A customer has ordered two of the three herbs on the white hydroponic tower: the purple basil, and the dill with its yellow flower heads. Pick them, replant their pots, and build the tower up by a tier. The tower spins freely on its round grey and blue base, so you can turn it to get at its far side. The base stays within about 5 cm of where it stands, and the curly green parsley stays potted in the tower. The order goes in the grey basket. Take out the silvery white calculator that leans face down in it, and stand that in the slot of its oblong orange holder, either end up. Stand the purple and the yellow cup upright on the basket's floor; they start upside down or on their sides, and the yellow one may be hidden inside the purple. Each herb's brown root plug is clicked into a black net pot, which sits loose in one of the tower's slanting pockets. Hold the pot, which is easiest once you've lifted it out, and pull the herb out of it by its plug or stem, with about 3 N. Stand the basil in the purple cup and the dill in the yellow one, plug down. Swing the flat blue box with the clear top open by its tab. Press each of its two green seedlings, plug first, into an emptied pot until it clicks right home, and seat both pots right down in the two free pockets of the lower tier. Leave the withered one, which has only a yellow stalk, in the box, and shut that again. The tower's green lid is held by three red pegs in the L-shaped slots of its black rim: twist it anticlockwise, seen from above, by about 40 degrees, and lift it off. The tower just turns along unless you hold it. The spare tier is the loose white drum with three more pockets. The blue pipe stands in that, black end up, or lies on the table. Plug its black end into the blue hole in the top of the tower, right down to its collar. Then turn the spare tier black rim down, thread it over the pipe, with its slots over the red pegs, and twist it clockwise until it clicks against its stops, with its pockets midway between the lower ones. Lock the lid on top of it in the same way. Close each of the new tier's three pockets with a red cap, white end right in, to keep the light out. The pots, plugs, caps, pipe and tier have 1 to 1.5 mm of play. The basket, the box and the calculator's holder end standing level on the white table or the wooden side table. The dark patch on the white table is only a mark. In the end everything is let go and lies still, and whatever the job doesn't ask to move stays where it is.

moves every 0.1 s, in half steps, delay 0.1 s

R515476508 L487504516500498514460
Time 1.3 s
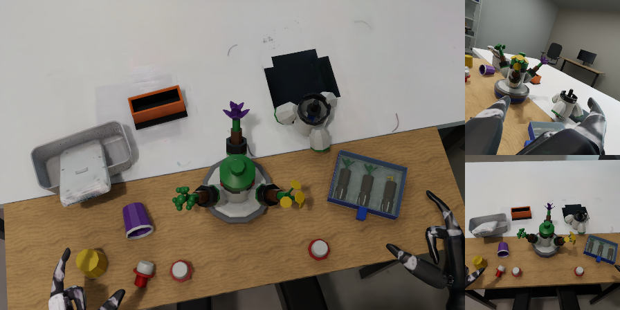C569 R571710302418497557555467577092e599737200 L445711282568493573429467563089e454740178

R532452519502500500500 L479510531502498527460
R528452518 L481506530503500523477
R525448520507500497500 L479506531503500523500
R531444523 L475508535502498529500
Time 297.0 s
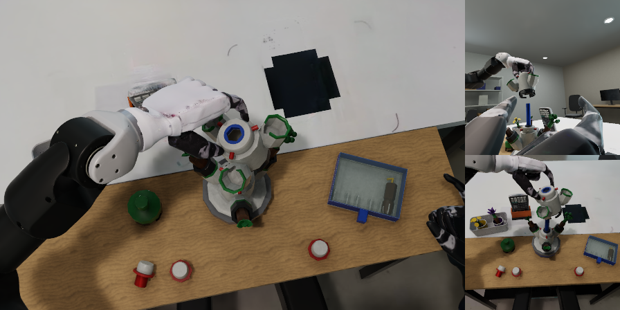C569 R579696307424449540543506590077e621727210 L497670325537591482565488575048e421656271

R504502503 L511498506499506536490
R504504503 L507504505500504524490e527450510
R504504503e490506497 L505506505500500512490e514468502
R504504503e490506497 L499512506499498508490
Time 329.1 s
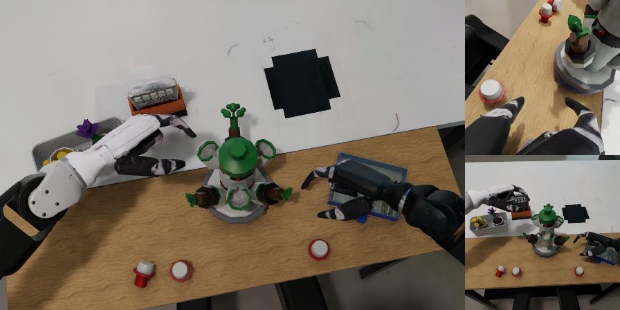C569 R538732313433568469447486584051e626703265 L478685323588546488528470591038e401668251

R541514457492494487500e530482476 L471500480507486493500
R533520456494496489500 L465500475509482491500
R525528443492496489500 L458496472516476488500
R520526448492496489500 L462500472511480492500
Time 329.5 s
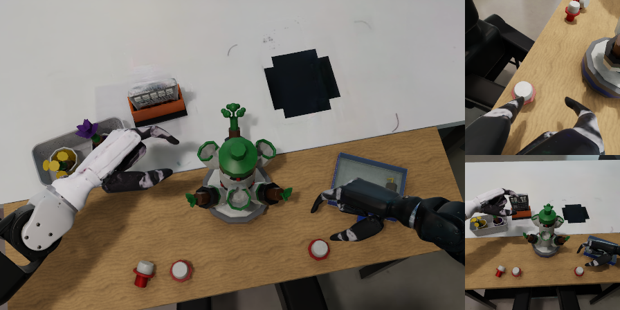C569 R541734304439570464442492581051e629701262 L473686320591542503515462591038e397671243

R520518477495500493500 L458504470511478492500
R515508496 L452498467518472488500
R514506500 L443502459518468487500
R512504502 L444508457518468485500
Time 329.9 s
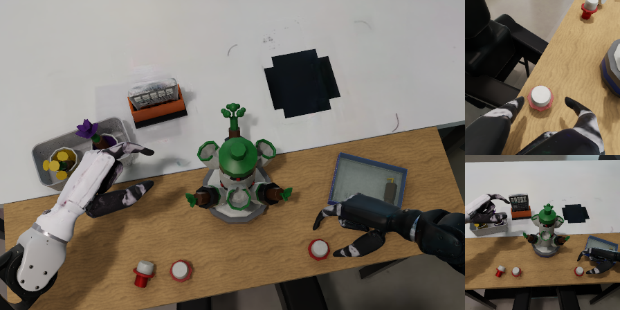C569 R542736300441571461441495581051e631701260 L464687315590535524496451587038e393675233

R512504504 L444510457518468485500e486536433
R510504503 L445512460516468484500
R510504503 L443512459514466484500
R510504501e506488501 L443512459516466486500
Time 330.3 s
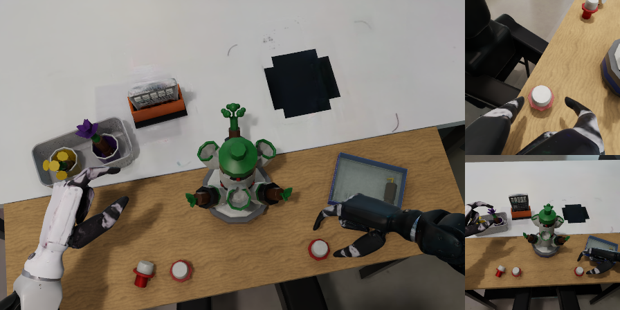C569 R542736300441571461441495581051e631700260 L454687309585521549472440575038e391681222

R510504503e506486503 L445510460516468486500
R512500504 L447512462516468484500e508558445
R509496507 L467510475510480489500e511552455
R509498505 L471512478506482489500
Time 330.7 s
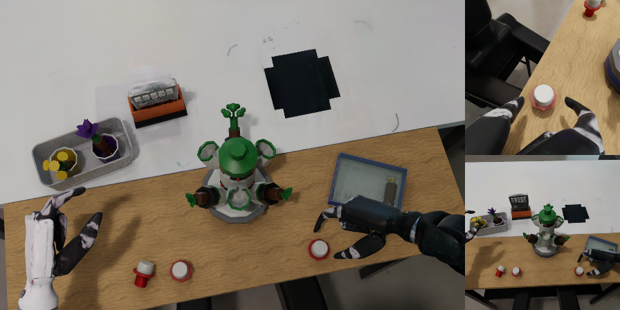C569 R542737300442571461441496581051e631699261 L444689303574508567453434559038e392690213

R509500505 L467506479510480489500
R507500505 L467502479512480490500e518552460
R507500505 L482504487505488493500e519550464
R509500505 L482506487503490492500
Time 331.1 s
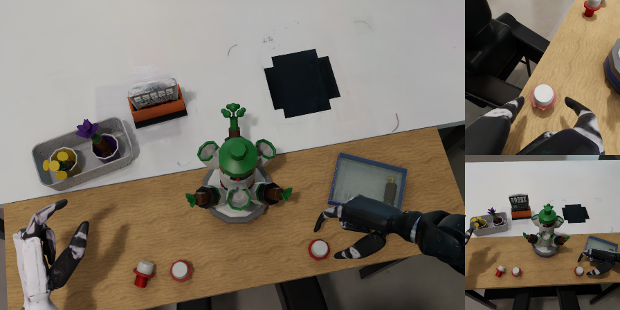C569 R542737300442571461441496581051e631699261 L439689300566501575445433549038e394697208

R509500505 L482504487505490493500
R509500505 L481498489507490493500e520540475
R507500505 L485496492507492493500e524546471
R508500503e506486503 L483500491505490493500
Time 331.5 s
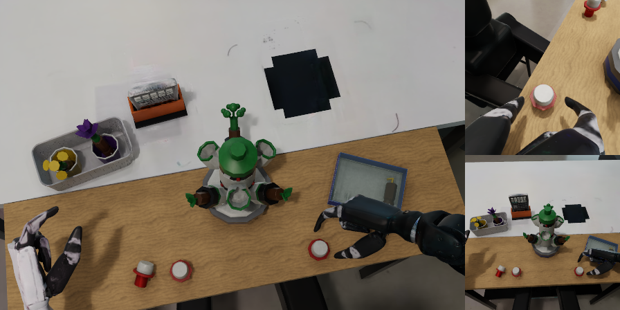C569 R542737300441571461441496581051e631699261 L436690298561496579440432543038e397704203

R508500503e505486505 L483502489505490495500
R507500505 L485498492505492495500e524536477
R507498507 L489496494505494495500e528538478
R505498505 L492498497503496494500
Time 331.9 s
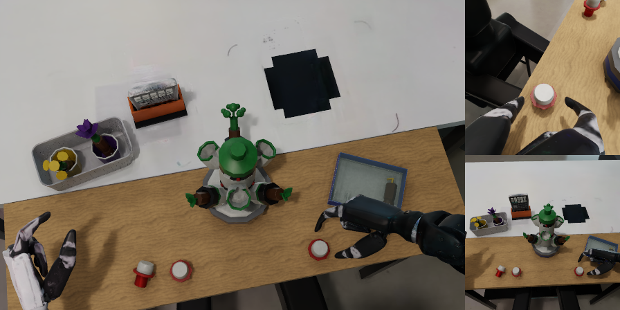C569 R543737300441571461441496581051e632698261 L434690296557492582437432538038e401709200

R506500503 L496498499
R506500503 L498494500
R506500503 L498494500
R506500503 L498492500
R506500503 L498492500
R504502503 L498492500
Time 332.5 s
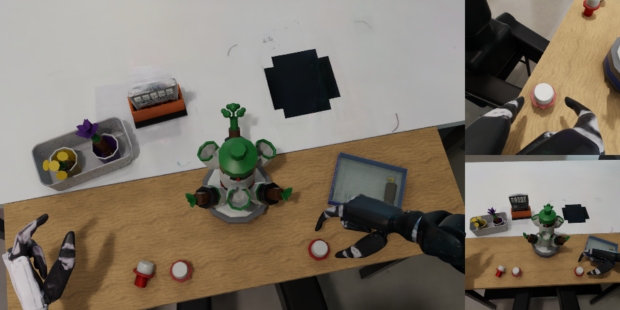C569 R543737300441571461442496581051e632697261 L434690296557492582436433537038e402711199

L498492502
L498492502
L500492500
L500492500
L500490500
L500492500
R491512495 L498492500
R480524487 L498492502
R476528482 L500490500
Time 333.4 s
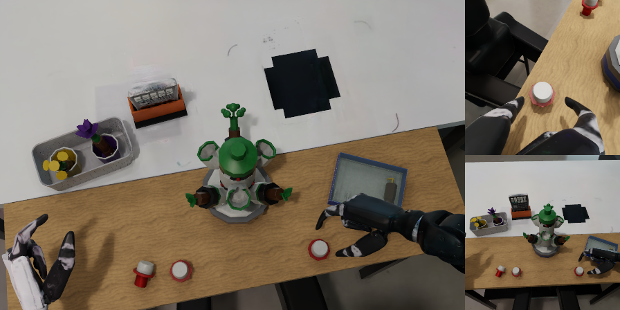C569 R542739300441572463443495582051e631699261 L434691296556492582436433538038e402711199

R477526480 L500492500
R486514486 L500490500
R491506491 L498492502
R497502495500498500460 L500492502
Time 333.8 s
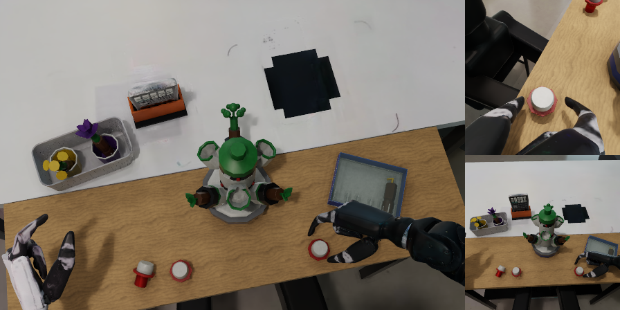C569 R540742299441571462442496582051e630701261 L434691296556492582436433538038e402711199

R497502495500498500460 L500490500
R498502498500498498473 L500490500
R498502498500500498476 L500492500
R498500498500500500476 L500492502
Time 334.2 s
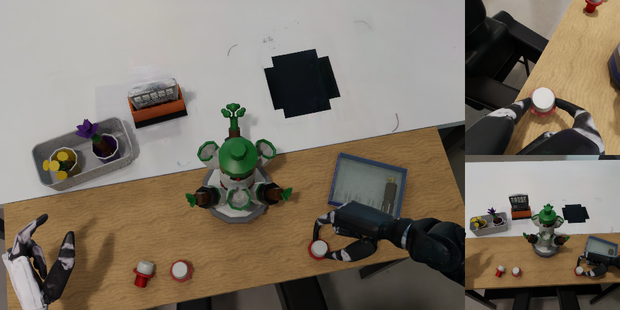C569 R540742299441571462443496582029e630701261 L434691296556492582436433538038e402712199

R499502496500498500476 L500492500
R499480496 L500490500
R499456496 L500490500
R498430498 L498492500
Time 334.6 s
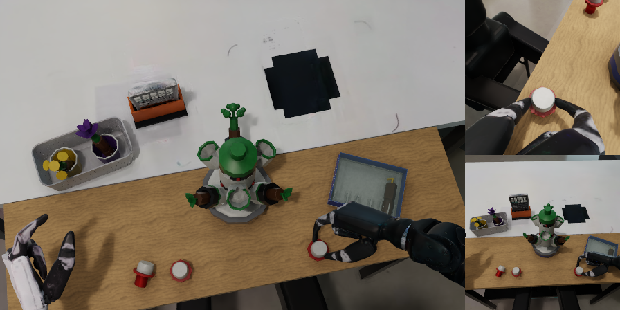C569 R539739298441571461442497582029e630700262 L434691296556492582436433538038e402712199

R501414504 L498492502
R502442502 L500492502
R500474502e504474511 L500490500
R500496498e503486507 L500490500
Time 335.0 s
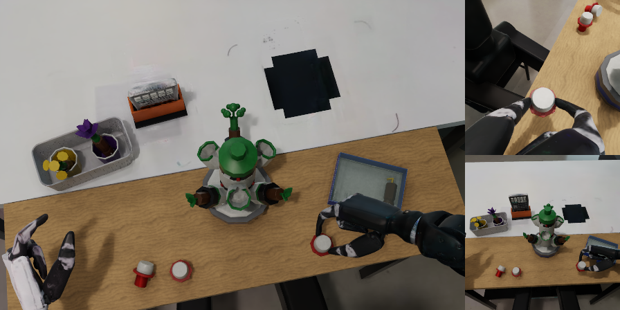C569 R539729298441571461442497581029e632694264 L434691296556492582436433538038e402712199

R500496500 L500490500
R500494502 L498492502
R498496500 L498492502
R500496500 L500490500
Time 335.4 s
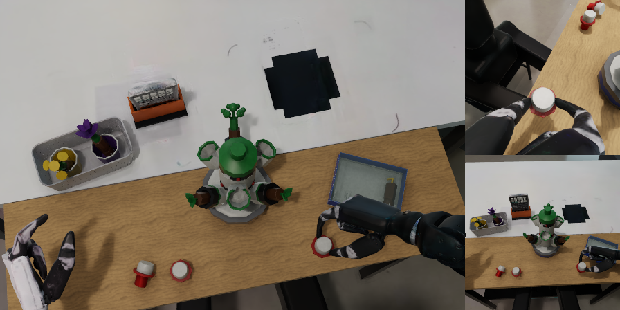C569 R539729298442571461442497581029e632693264 L434691296556492582436433538038e402712199

R498496500 L500490500
R498496500 L500492500
R498496500 L498492502
R498496500 L498490502
R498496500 L500490500
L500490500
L500490500
R491470507495500507490 L500490500
R484442514489500517490 L498492502
R481426521489498519490 L498492502
R487454516494498511490 L500492500e520524489
R485454518494498513490e495474521 L500490500e524530485
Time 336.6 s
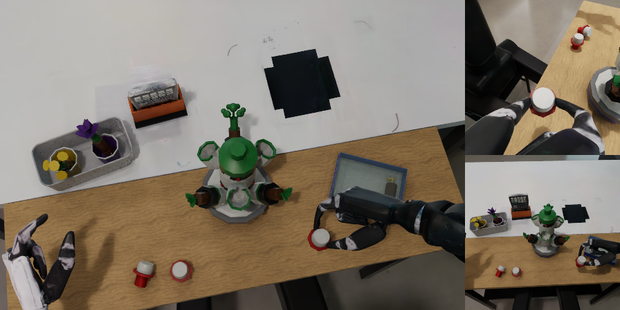C569 R536717300434560455442496581029e631690267 L434690297557493582437432538038e404713198

R481442517487498518490e492472525 L494494499
R480428527489500519490 L496494499
R479428531491500519490 L526500490506502503500
R476434523489498521490 L554506480509504505500e542544490
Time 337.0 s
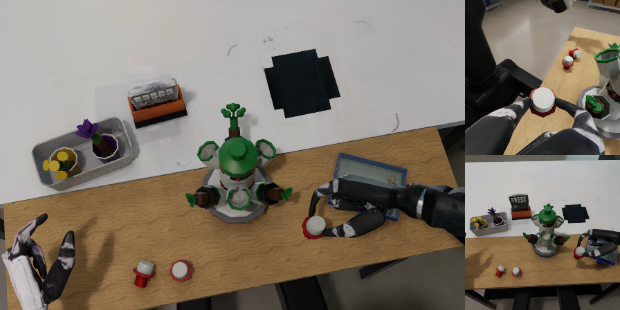C569 R533706304428549451443497582029e629688270 L435690296556492582438431536038e408717196

R475438521487496522490 L569516474510504503500e557558484
R482460513492496515490e489482519 L543512482507502497500
R482462515492498515490e489480521 L544508486508504499500
R481448521489500517490 L559504482513504506500
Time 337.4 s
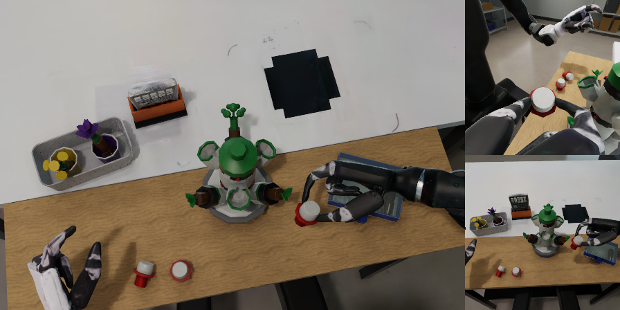C569 R529696307423533445441497581029e626687275 L447693292558490581443425532038e416726195

R478438529491500521490 L569508482513506506500e553542498
R472440524486498524490 L570502488517506509500e558544506
R469440522482496528490 L570498494522504513500
R473454518487496522490 L553494498519504509500
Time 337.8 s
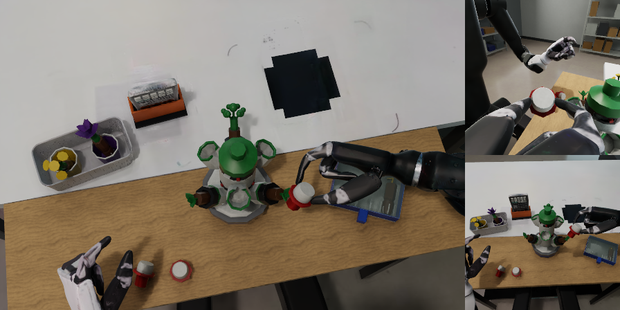C569 R525686312419516444442496582029e622686278 L460695289561488578451417525038e423731196

R471454520486496524490e470500524 L551484508521504511500
R466446523481496530490e464504527 L557472512527502520500
R475462519489498519490 L539476512520504513500e527518534
R473464520489498521490 L534470517518502513500e524514540
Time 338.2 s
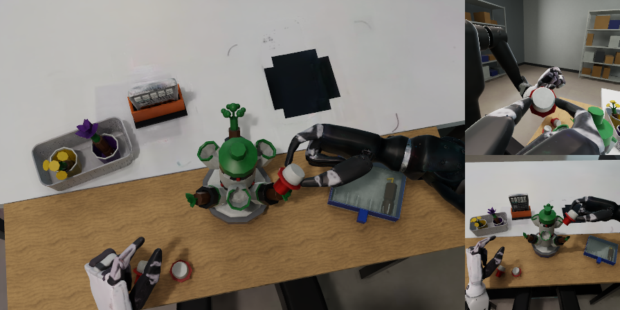C569 R520677316419496441442495581029e616689282 L471693290564485575462408514038e429735204

R468456524482498528490 L537464524523498520500
R461454529479498533490 L544452533528496526500
R458458526479496535490 L539446540528494526500
R457466528477496535490 L536440544526492526500
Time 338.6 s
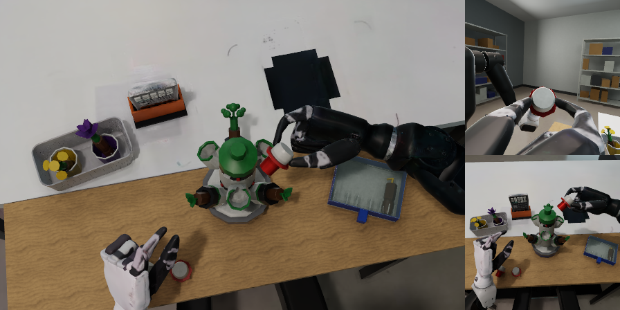C569 R515669321422474443442494581029e608692285 L477687295563485576478403499038e431736213

R455470528477496535490 L535438548524490528500
R458478524479496531490 L531432549521492521500
R461484520480496529490 L529430551518494515500
R470492514484496524490 L523442538513496510500
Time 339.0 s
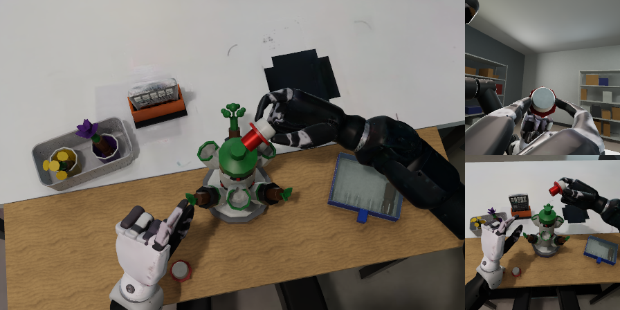C569 R509663326431451447443494582029e597698288 L483678305560486579494401487038e432733227

R472496514485496522490 L523442538509500505500
R473500516485496522490 L522442542506500503500
R476502513487496520490 L522444542e523484562
R479504507490498515490 L516452527e522488546
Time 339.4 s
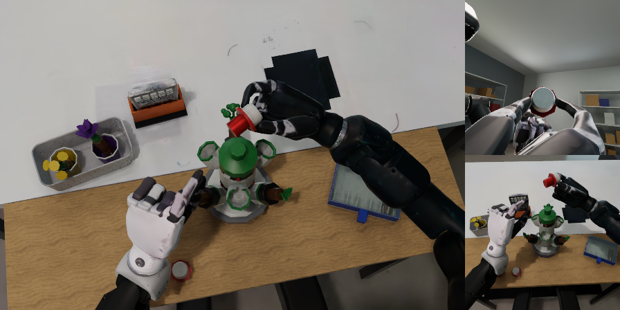C569 R504662330440437452442493581029e588702289 L488670313559486579498401484038e435730238

R488504502495498507490 L515464522
R496504501 L515472520
L513474520
L512476516
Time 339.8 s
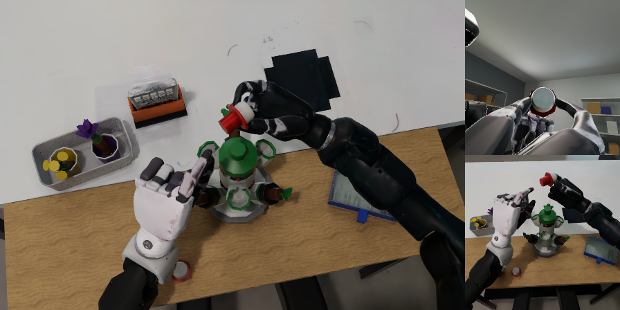C569 R503662330441435452442493581029e585704288 L491667317560486579498401484038e438729243

L508480511
L506482511
L506482511
L508482511
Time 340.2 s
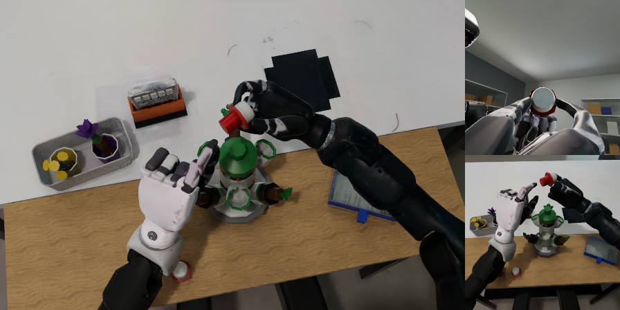C569 R503662330441435452442493581029e585704288 L492665319560485579498401483038e440728246

L507482509
L503486505
L500488502
L498490500
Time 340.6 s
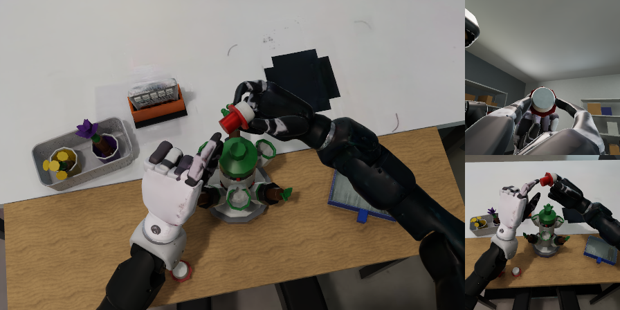C569 R503662330441435452442493581029e585704288 L493664321560485579498401483038e441727248

L498490500
L498492500
L498492500
L498490498
L498490498
L498490498
L498490498
L498490498
L498490498
L500494498
L500496500
hold
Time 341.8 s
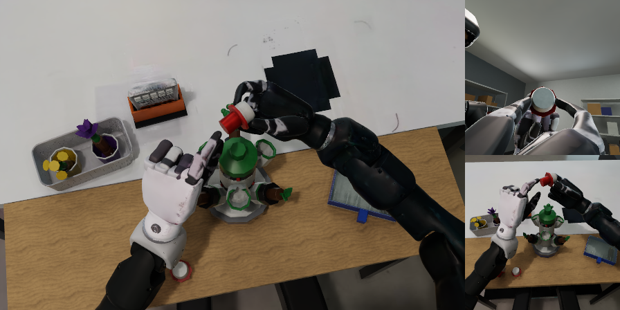C569 R503662330441435452442493581029e585704288 L493663321560485579497401483038e441727249

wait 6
L505498509
L510496518
L513494520500500502500
L514494516
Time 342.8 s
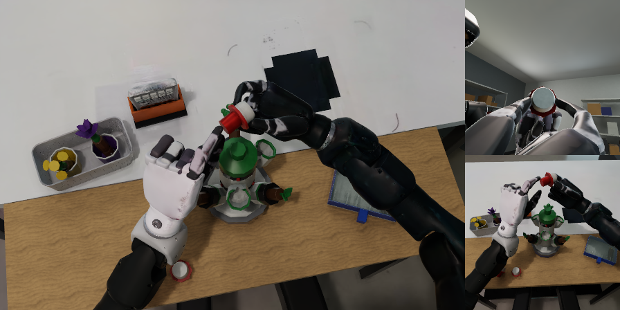C569 R503662330441435452442493581029e585704288 L494663324559485579498401483038e441725251

L511494510
L511496508
L511498510
L512498512
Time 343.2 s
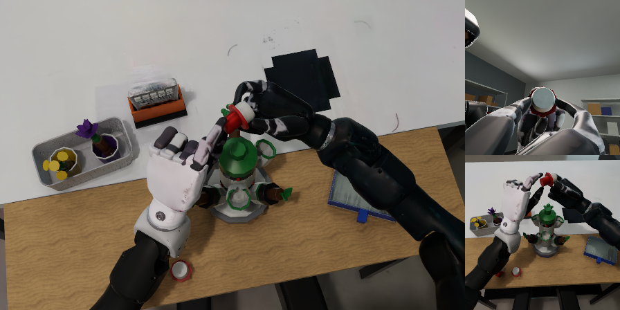C569 R503662330441435452442493581029e585704288 L495662326559486579498401484039e443724253

L511498510
L510498501
L506498499
L504500499502502500460
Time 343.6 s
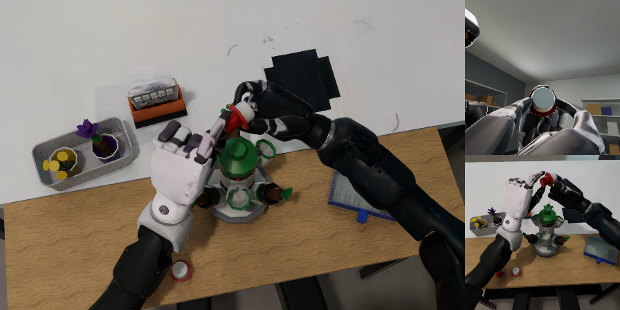C569 R503662330441435452442493581029e585704288 L496662327559486579498401484030e444724254

L504500499502502500460
L504500499500500500483
L505500497500500500483
L503500496500502500483
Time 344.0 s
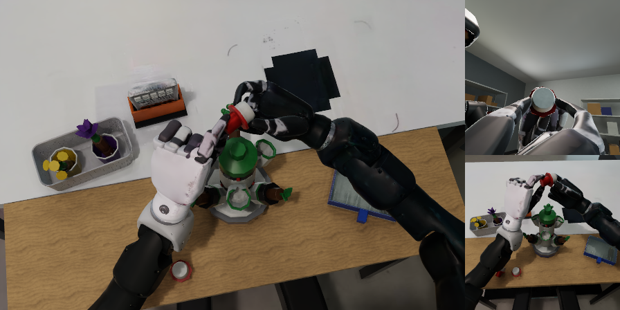C569 R503662330441435452442493581029e585704288 L496662327560486579498401483021e444724254

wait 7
R500500500500500500525
R500500500500500500525
R500500500500500500518
R498502498500500500505
hold
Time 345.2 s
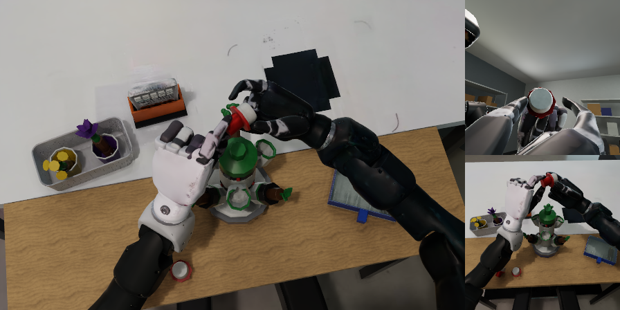C569 R503662330442434452442493581044e585704288 L497662327560486578498401483021e444724254

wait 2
R517520511
R533536521500502498500
R553548526497510493500
R566546520497516492500
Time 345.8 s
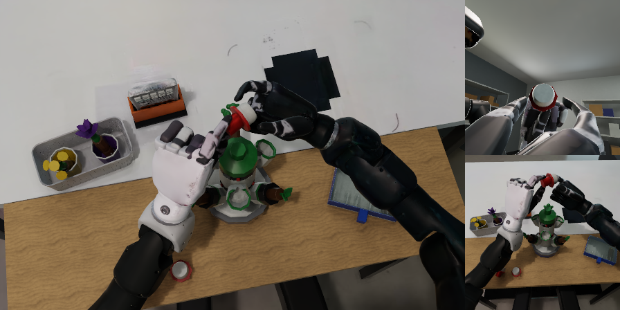C569 R507667332441434453442493581044e588705287 L497662327560486578498401483021e444724254

R559536513499514492500
R562532503501516490500
R570528492502520486500
R578528489500524486500
